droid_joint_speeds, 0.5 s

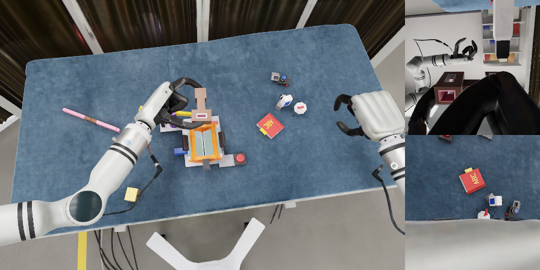R joints 17 -55 4 -111 -74 76 -23, 370 -361 177, 32 46 -83, 91 9 40, 25, tips -18 97 108, -35 119 134, -30 86 77, -42 86 60, -61 81 54. L joints -47 -87 -31 -108 40 47 2, 417 -20 235, -10 -99 -7, 99 -10 5, 81, tips 15 78 130, 33 146 144, 31 83 84, 45 84 67, 61 81 58. Camera 147 10 760, 35 -5 -93, -14 -99 0

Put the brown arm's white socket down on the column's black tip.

[0.00, 0.00, 0.00, 0.00, 0.00, 0.00, 0.00, 0.69, 0.000, 0.000, 0.000, 0.000, 0.000, 0.000, 0.000, 0.000, 0.000, 0.000, 0.000, 0.000, 0.000, 0.000, 0.000, 0.00, -0.14, -0.01, 0.05, -0.07, 0.10, -0.01, 0.66, 0.000, 0.000, 0.000, 0.000, 0.000, 0.000, 0.000, 0.000, 0.000, 0.000, 0.000, 0.000, 0.000, 0.000, 0.000]
